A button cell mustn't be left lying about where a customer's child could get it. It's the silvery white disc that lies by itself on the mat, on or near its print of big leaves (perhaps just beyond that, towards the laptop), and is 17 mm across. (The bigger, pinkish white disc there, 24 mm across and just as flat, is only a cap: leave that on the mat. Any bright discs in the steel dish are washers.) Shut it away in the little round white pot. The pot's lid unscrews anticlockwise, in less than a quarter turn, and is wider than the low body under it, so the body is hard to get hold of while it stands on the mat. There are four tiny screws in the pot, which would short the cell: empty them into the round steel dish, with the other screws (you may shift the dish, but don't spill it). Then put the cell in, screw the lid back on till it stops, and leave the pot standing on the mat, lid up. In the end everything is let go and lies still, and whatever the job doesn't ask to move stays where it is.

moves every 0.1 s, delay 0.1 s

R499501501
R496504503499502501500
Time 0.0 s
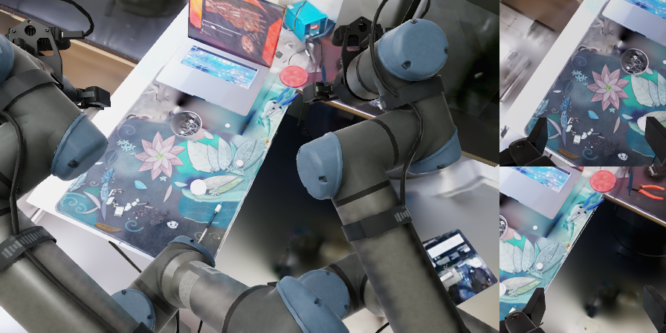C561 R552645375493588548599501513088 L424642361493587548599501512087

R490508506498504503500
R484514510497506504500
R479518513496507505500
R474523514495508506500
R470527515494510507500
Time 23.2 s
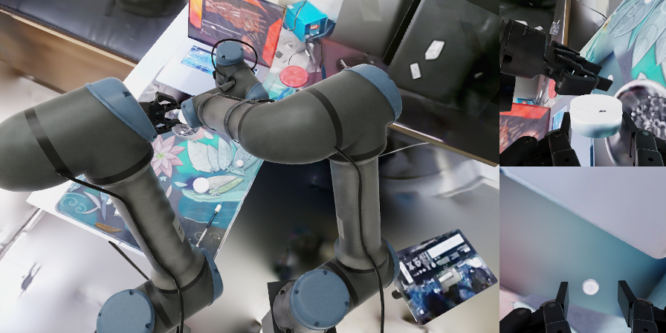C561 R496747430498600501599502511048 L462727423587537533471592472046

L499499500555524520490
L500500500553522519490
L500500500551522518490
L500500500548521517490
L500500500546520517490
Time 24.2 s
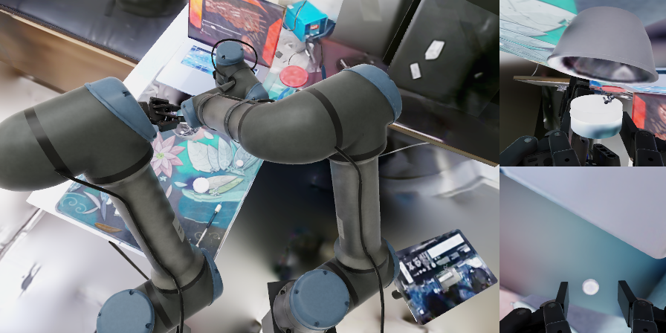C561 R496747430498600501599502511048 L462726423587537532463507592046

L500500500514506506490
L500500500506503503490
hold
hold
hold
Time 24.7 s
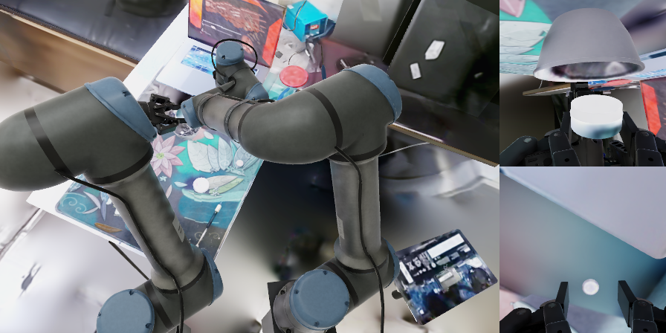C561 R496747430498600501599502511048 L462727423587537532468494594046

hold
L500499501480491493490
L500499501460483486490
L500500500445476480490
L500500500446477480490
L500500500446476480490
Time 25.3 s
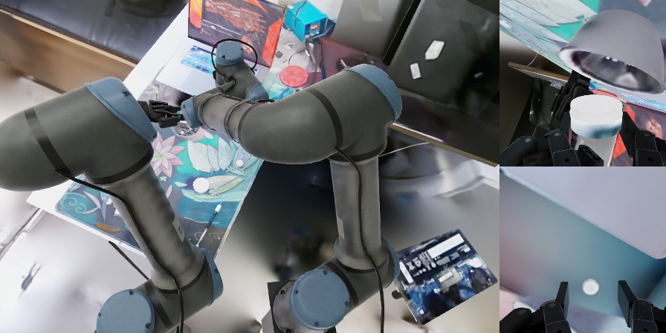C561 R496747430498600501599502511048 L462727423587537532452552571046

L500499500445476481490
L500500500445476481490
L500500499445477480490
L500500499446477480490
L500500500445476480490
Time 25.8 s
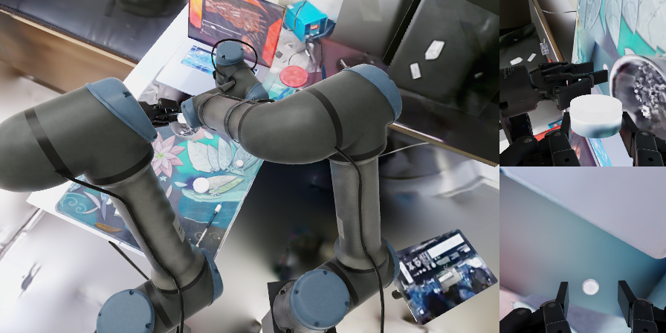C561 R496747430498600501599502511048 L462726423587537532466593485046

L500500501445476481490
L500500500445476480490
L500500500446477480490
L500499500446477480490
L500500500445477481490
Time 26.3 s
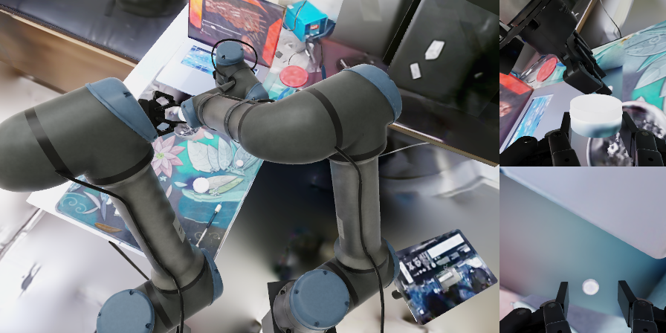C561 R496747430498600501599502511048 L462726423587537532511548413046

L500501500445476481490
L500501500465485488490
L500500500486494495490
hold
hold
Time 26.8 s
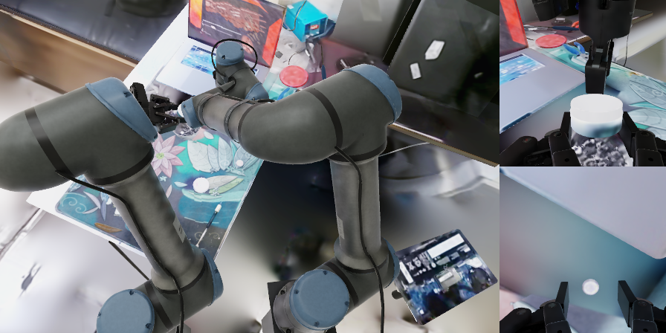C561 R496747430498600501599502511048 L462726423587538532535500406046

hold
hold
L490499493499499501490
L465495475499498504490
L438488448498498508490
L425481424497499509490
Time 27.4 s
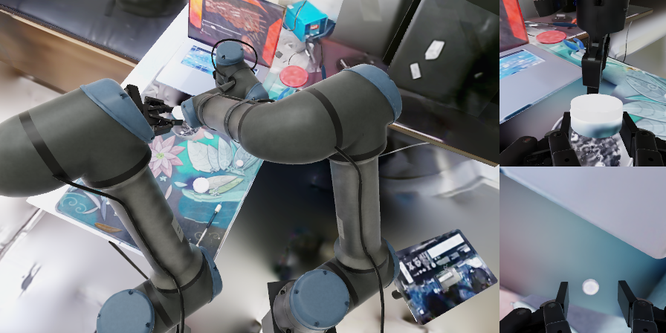C561 R496747430498600501599502511048 L451725415585542533536500407046

L432477412497500508490
L449478416498501505490
L471484440499502503490
L489492472
L498498493
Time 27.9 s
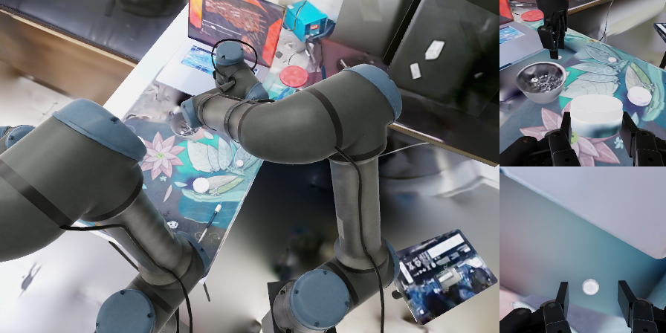C561 R496747430498600501599502511048 L431717384581550530534500406046

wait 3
R499504499
R498509498
R498509498
R499506499
R499502500
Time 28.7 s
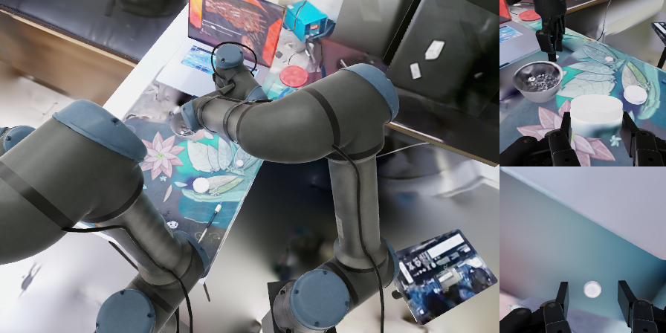C561 R495750429498600501599502511048 L431717384581550530534500406046

hold
R500501500500500500460
R500500500500500500460
R500500500500500500460
R500500500500500500468
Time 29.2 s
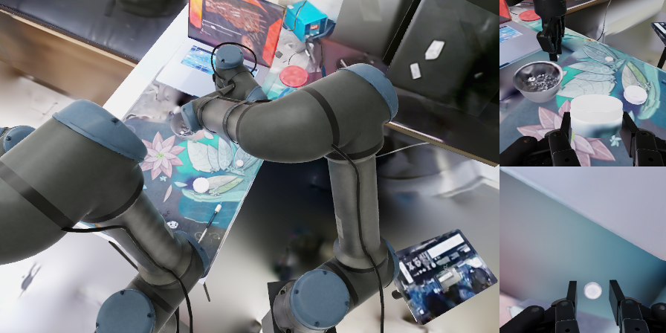C561 R495750430498600501599502511017 L431717384581550530534500406046

R500500500500500500483
R500500500500500500484
R500500500500500500484
R500500500500500500484
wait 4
R488484491499500502490
R476468483498500503490
R467461476497500508490
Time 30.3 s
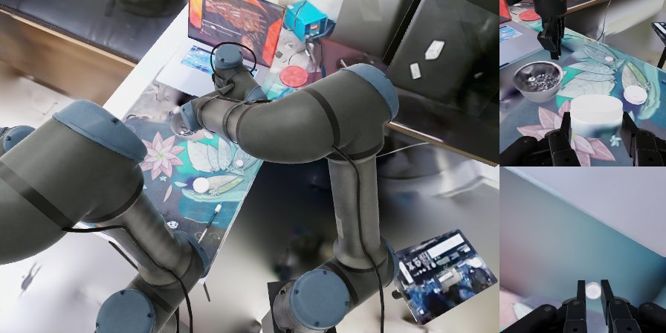C561 R492745427496600500599504511016 L431717384581550530534500406046

R466467477496500512490
R463470473495500513490
R459468471496500511490
R457466468496500509490
R457466469497500509490
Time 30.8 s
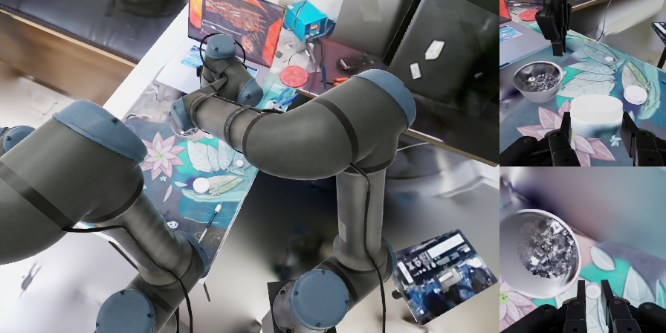C561 R474731414480598493597521510016 L431717384581550530534500406046

R457465469496500509490
R457466469497500509490
R457465469496500510490
R457466469497500510490
R458465469496500510490
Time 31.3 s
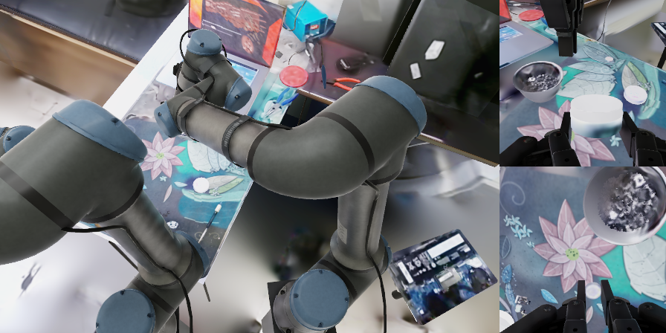C561 R455716400466593487593535509016 L431717384581550530534500406046

R457466468497500509490
R457465468497500509490
R456465469497500510490
R473478480498500506490
R489490492499500503490
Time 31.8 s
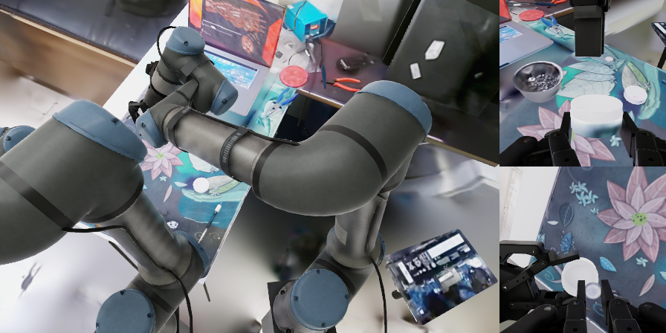C561 R437702386453587482587548506016 L431717384581550530534500406046

hold
hold
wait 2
R497504499
R494509498
R494512497
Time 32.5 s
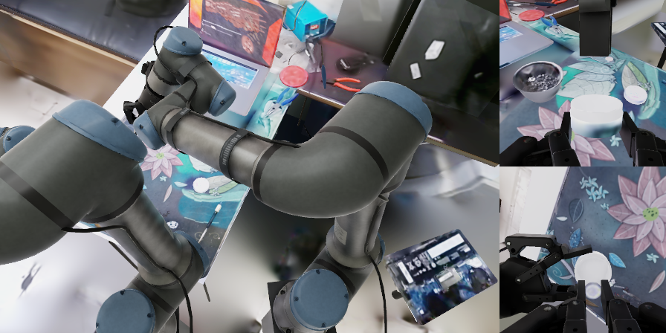C561 R436702386453587483587549507016 L431717384581550530534500406046

R494513497
R494514498
R493513498
R495510498
R497507498
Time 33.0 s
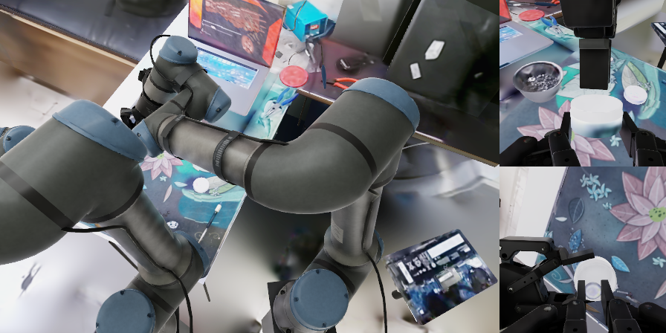C561 R433707385453586483587549507016 L431717384581550530534500406046

R498507499
R497507499
R498506499500500500515
R499504499500500500514
R500502500500500499515
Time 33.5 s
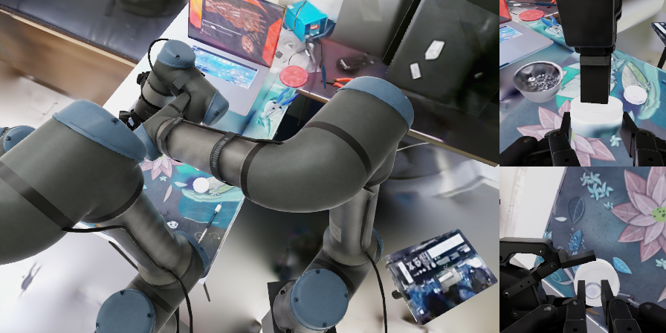C561 R432709384453586483587549507022 L431717384581550530534500406046

R500501500500500499508
hold
hold
R505491502500500500540
R510482504499500500540
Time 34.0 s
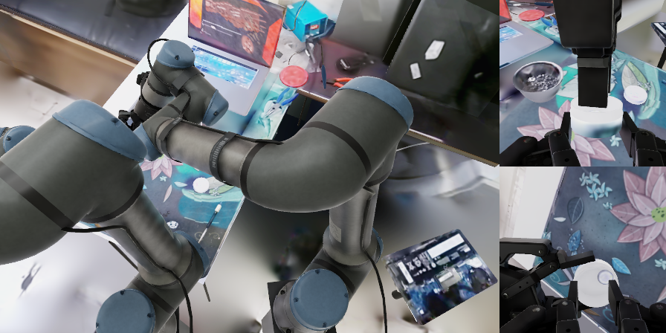C561 R433709384454587483587548507031 L431717384581550530534500406046

R518467507500500500539
R521459508500500500526
R515470505501500501515
R506486502
hold
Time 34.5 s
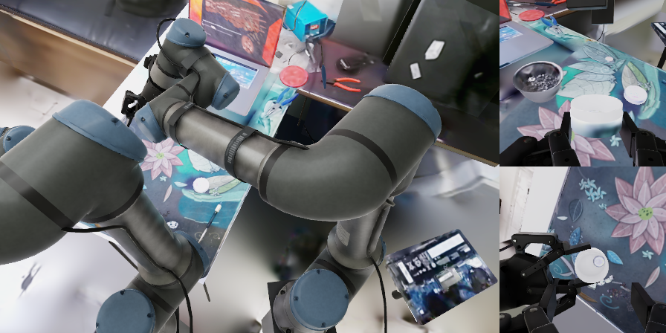C561 R439697387453587483587549506070 L431717384581550530534500406046

hold
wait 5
R506513497500500496500
R522545488503501488500
R547583476506501479500
R570604467510501472500
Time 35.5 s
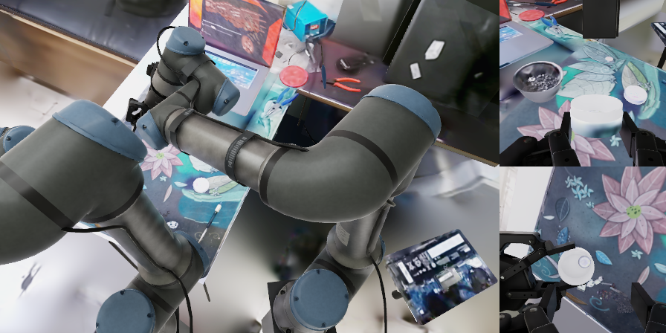C561 R446711383464592486593537507070 L431717384581550530534500406046

R583601466512500470500
R581581471512499473500
R559551481509499482500
R528521492504499492500
R506504498
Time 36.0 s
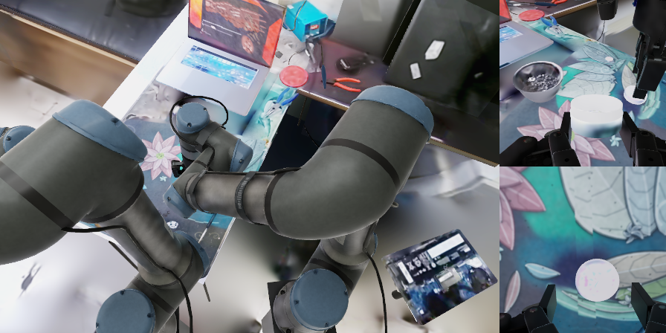C561 R476743372498600501599501511070 L431717384581550530534500406046

hold
hold
hold
R500506500
R500512500
R500518500
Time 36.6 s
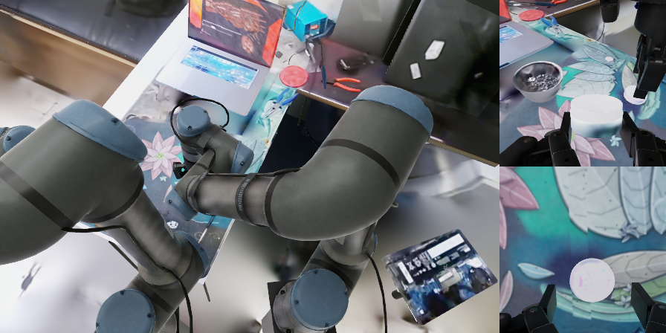C561 R476744372498600501599502512070 L431717384581550530534500406046

R501518500
R501516499
R501510499500501500460
R500505499500501500460
R500501500500500500460
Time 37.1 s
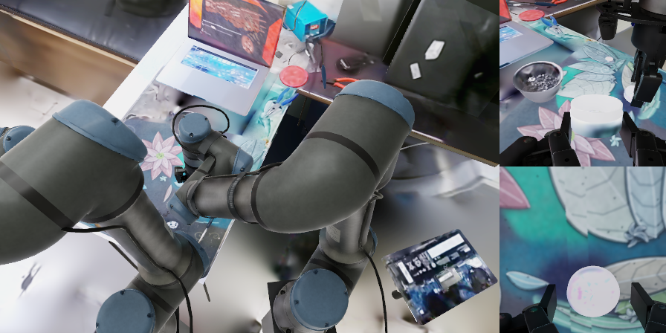C561 R476750372498600501599502511054 L431717384581550530534500406046

R500501500500500500460
R501501500500500500460
R501501500500500500460
R501501500500500500460
hold
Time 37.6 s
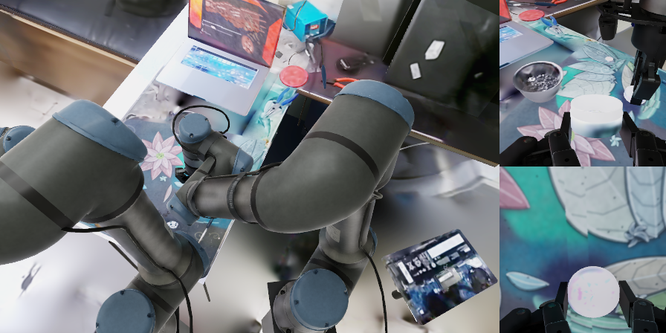C561 R476750372498600501599502511048 L431717384581550530534500406046

hold
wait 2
R498478501498499503490
R495456501497499507490
R484442505496499511490
R476448508496499512490
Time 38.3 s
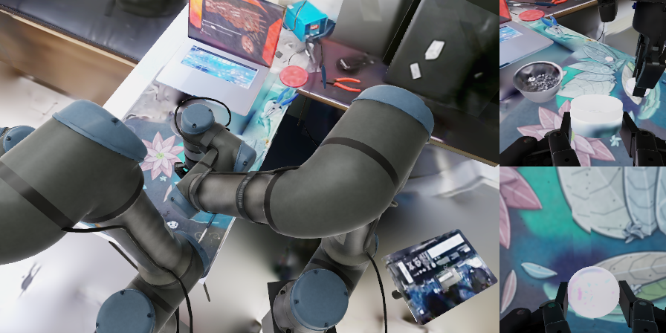C561 R474738372491600498599509511048 L431717384581550530534500406046

R465458513495499514490
R461464514495499515490
R456468515495499515490
R453467516496499513490
R451466517496499512490
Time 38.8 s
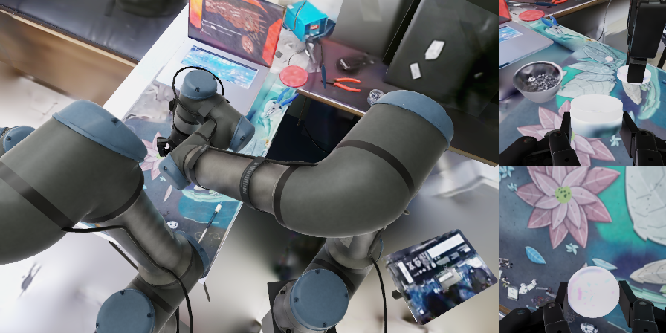C561 R456721378469595490594532511048 L431717384581550530534500406046

R451466518495499512490
R452466518495499512490
R451466517495499512490
R469479510498499508490
R487491504499500504490
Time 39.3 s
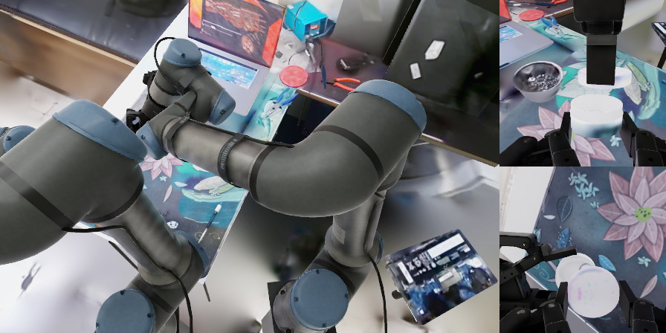C561 R435706385453587482587549510048 L431717384581550530534500406046

hold
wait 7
R499502500
R498505500499501499490
R497507499
R496507499499502499490
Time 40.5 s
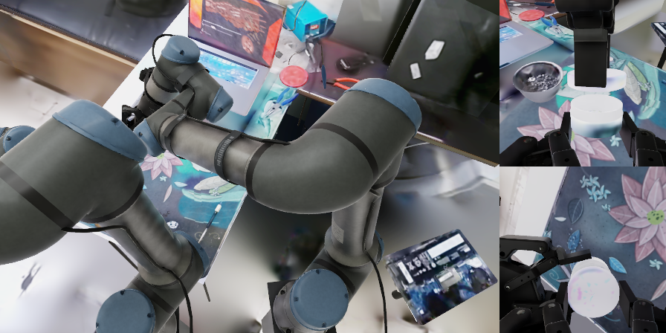C561 R434707385453587483587549508048 L431717384581550530534500406046

R497506499
R497507499499502500490
R498506499
R498505499499501499490
R498504499499501499490
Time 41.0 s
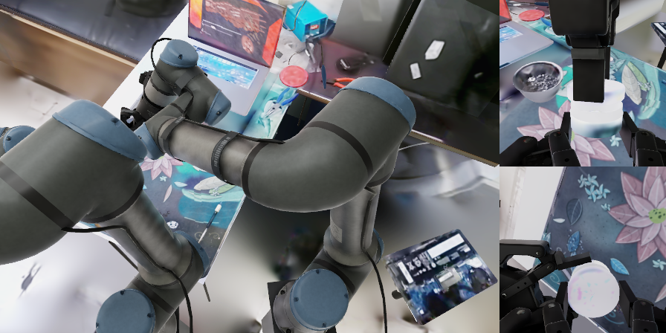C561 R433709385453586483587549506048 L431717384581550530534500406046

R498505499498502499490
R498504500
R498504500499502500490
R498504500499502499490
R498504499499503499490
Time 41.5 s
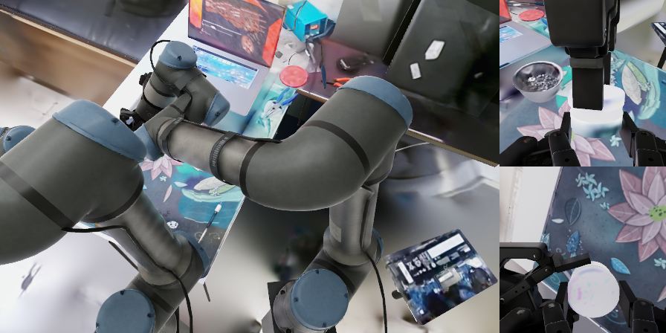C561 R433710385453586483587549502048 L431717384581550530535500406046

R498505499499502499490
R499504500499502499490
R498504500498502499490
R498505499498503499490
R498505499498503499490
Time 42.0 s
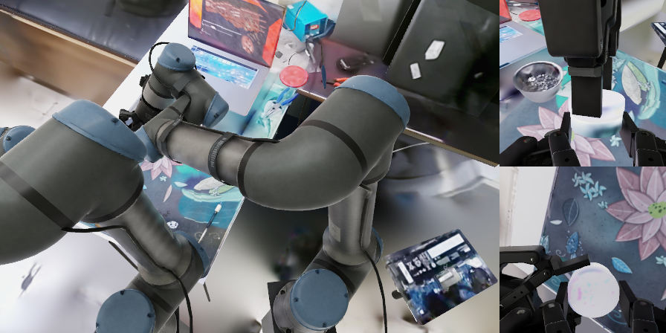C561 R432712384453587482588547498048 L431717384581550530535500406046

R499503500496507498490
R500502500494511497490
R500502500491516497490
R500502500491518496490
R500502500483531494490
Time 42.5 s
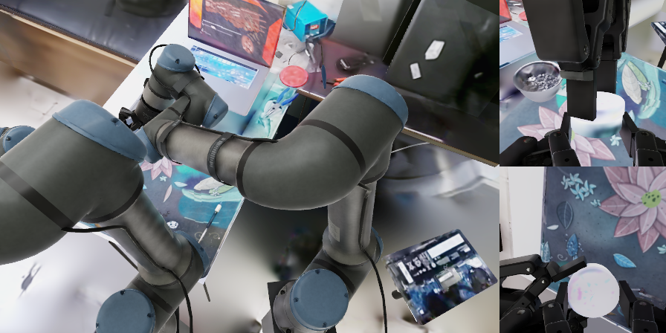C561 R432712384453586483587543477048 L431717384581550530534500406046

R500502500476543491490
R500502500471552490490
R500502500469556489490
R499502500461572486490
R499502500471553489490
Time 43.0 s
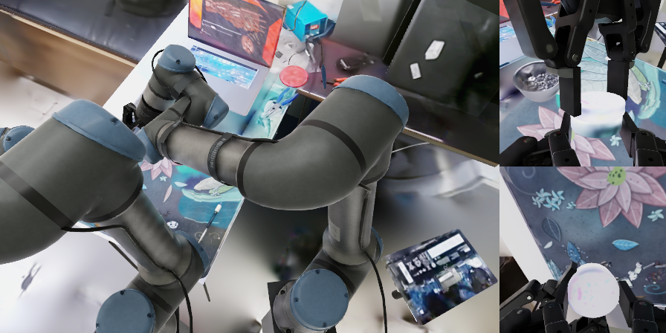C561 R432712384453587483563519424048 L431717384581550530535500406046

R499502500480536493490
R499503499488521496490
R499502500492515497490 L501498500
R499502500493513497490 L502498500
R500502500496508498490 L502498500
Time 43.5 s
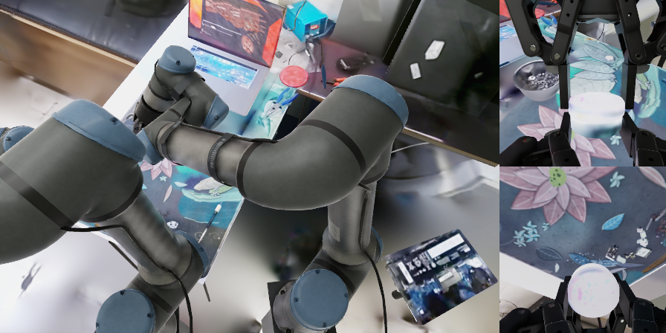C561 R432712384453586483527495404048 L431717384581550530534500406046

R500502500498503499490
hold
hold
R500500500
hold
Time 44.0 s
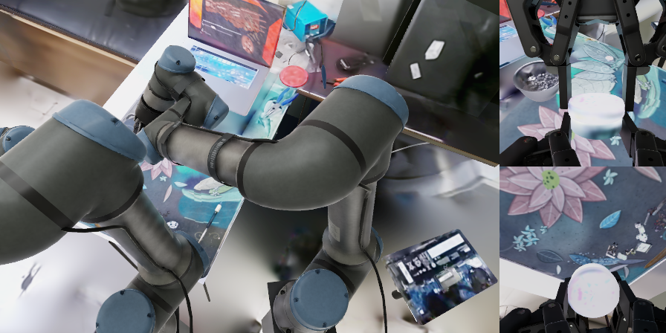C561 R432712384453586482524494403048 L431717384581550530535500406046

R501499500
hold
hold
hold
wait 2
L500500500500500500540
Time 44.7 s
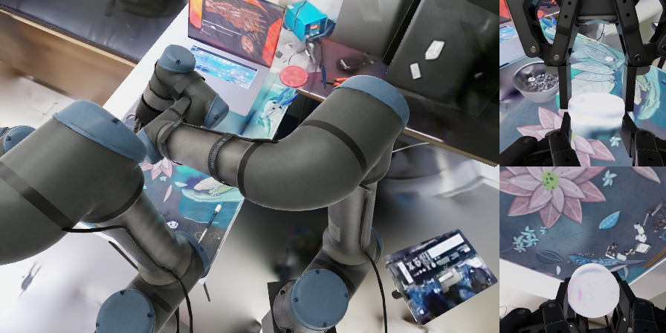C561 R432712384453587482524493403048 L431717384581550530535500406046

L499500500500500500540
L499500500500500500540
L499500500500500500534
L498499500500500500522
L497498499500500500510
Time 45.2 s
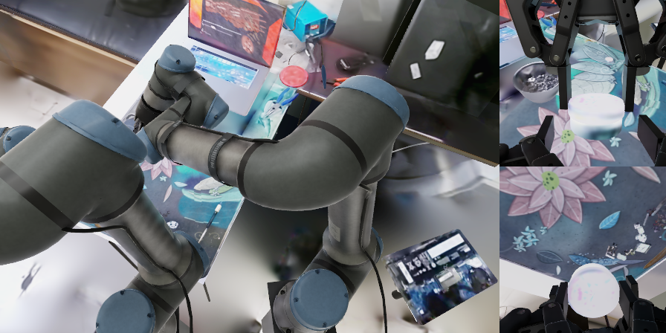C561 R432712384453587482524493403048 L431716384582550530535500406087

L487491495
L478484492
L472479491
L473480491
L483487494
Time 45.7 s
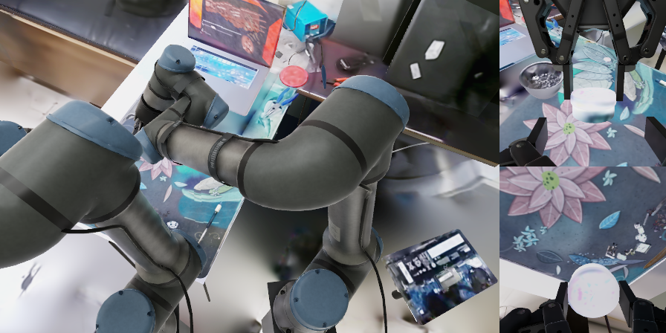C561 R432712384453587482524493403048 L422710381582549530535500406087

L492494497
hold
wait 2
R508509497501500497490
R530531489504500490490
R561556479508500480490
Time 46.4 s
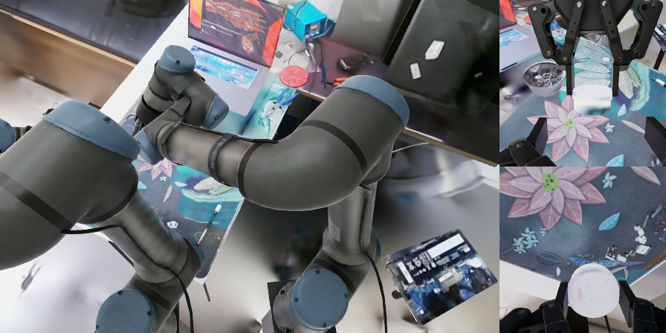C561 R435716383457589484524494403048 L420708380582550530535500406087

R587570472511499472490
R599567472512498470490
R593553476511497473490
R566532485508497482490
R531514493504498491490
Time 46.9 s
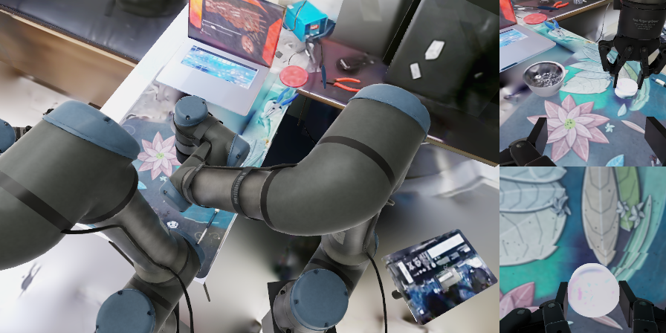C561 R474742372496600500526501403048 L420708380582550530535500406087

R508504498
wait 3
R501502500
R501504500
R501506500
R500507500
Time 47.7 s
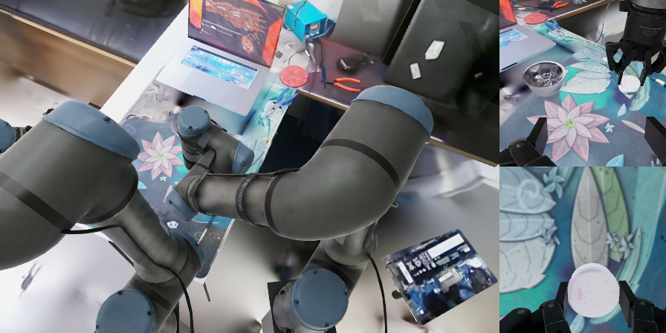C561 R476744372498600501527501404048 L420708380582550530535500406087

R500507500
R500506500
R500504500
hold
R500500500500500500539
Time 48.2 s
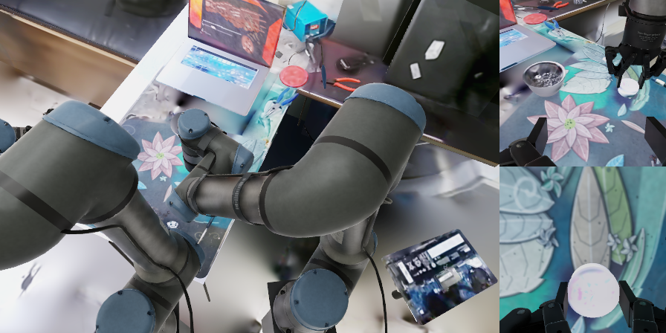C561 R476746372498600501527501404048 L420708380582550530535500406087

R501500500500500500539
R501500500500500500539
R500500500500500500532
R500499500500500501520
R500499500500500501508
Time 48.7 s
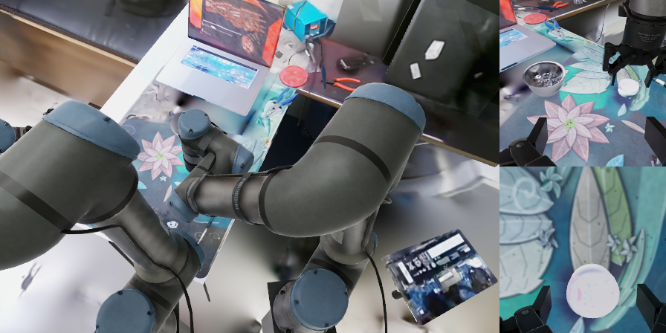C561 R476746372498600501527501404087 L420708380582550530535500406087

R500489500
R500481500
R499462500
R499453500
R499444500
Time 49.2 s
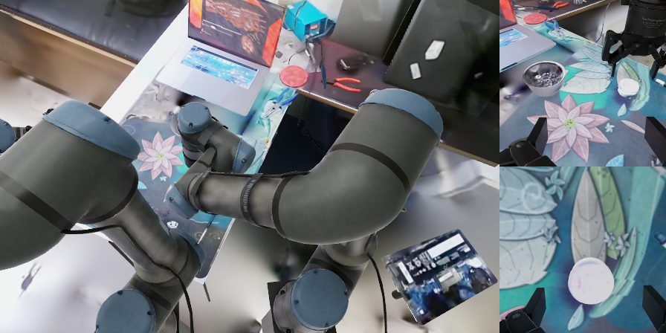C561 R476735372498600501527501404087 L420708380582550530535500406087

R499445500
R499464500
R499485500
hold
hold
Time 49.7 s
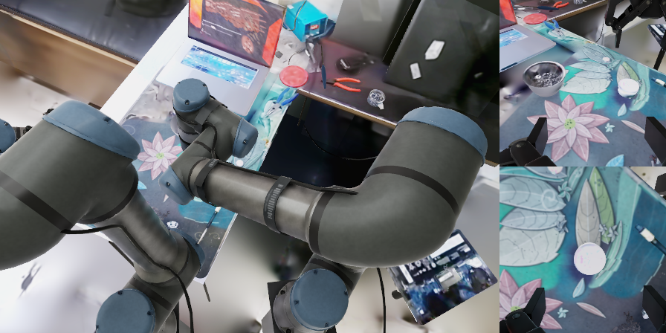C561 R476721372498600501527501404087 L420708380582550530535500406087

hold
hold
hold
hold
hold
